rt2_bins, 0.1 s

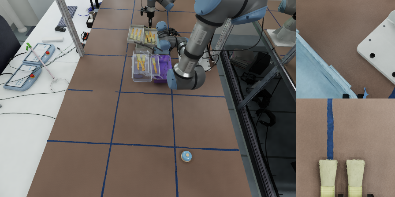R 387 -441 21, 0 0 -100, -1 -100 0, 38. L 208 -54 56, -32 -30 -90, -69 72 0, 16. Camera 380 1118 1009, 0 -56 -83, -100 -3 2

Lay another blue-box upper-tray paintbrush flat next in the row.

0 128 128 134 128 128 128 146 128 128 128 128 128 128 255
